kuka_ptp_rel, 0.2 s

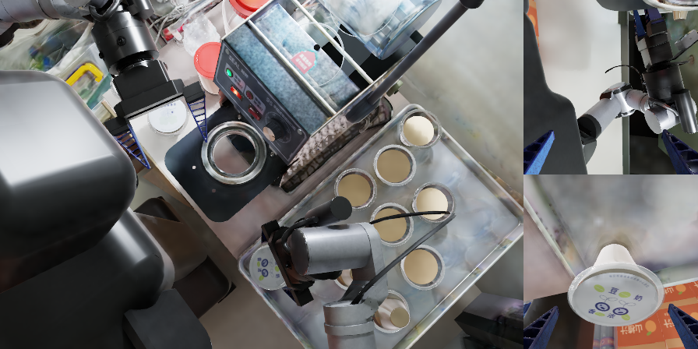R joints -32 -73 36 -127 -86 93 -18, 180 -248 105, -24 7 -97, -27 -96 -1, 103. L joints -15 58 -13 -131 128 64 -23, 179 16 314, -26 -93 -25, 96 -27 -1, 102. Camera 191 -191 951, 11 13 -99, 76 -65 0

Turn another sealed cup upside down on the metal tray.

R: PTP_REL {A1 0.80, A2 -0.33, A3 0.13, A4 -0.43, A5 0.42, A6 -0.63, A7 -0.12}
R: GRIP(103.4)
L: GRIP(103.4)
